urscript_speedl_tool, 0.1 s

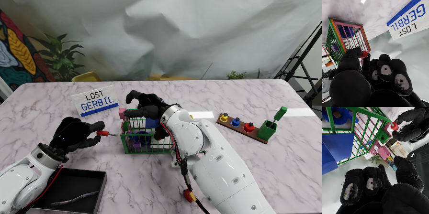R -104 408 376, -97 26 -3, 3 -1 -100, 41, tips -9 -122 200, -11 -178 196, 4 -124 127, 12 -119 122, 28 -129 114. L -206 482 329, 64 67 37, 14 -57 81, 14, tips -21 143 182, -24 167 181, -11 135 117, 3 131 110, 8 131 91. Camera 615, 1 73 69, 100 -1 0

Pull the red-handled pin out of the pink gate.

speedl(in_tool([0.001, 0.003, -0.003, 0.00, 0.00, 0.00]), a=5) # right
rq_move(149) # right
set_thumb([0.000, 0.000, 0.000]) # right
set_index([0.000, 0.000, 0.000]) # right
set_middle([0.000, 0.000, 0.000]) # right
set_ring([0.000, 0.000, 0.000]) # right
set_little([0.000, 0.000, 0.000]) # right
speedl(in_tool([-0.005, -0.084, 0.087, 1.00, -0.15, 0.13]), a=5) # left
rq_move(255) # left
set_thumb([0.000, 0.000, 0.000]) # left
set_index([0.000, 0.000, 0.000]) # left
set_middle([0.000, 0.000, 0.000]) # left
set_ring([0.000, 0.000, 0.000]) # left
set_little([0.000, 0.000, 0.000]) # left
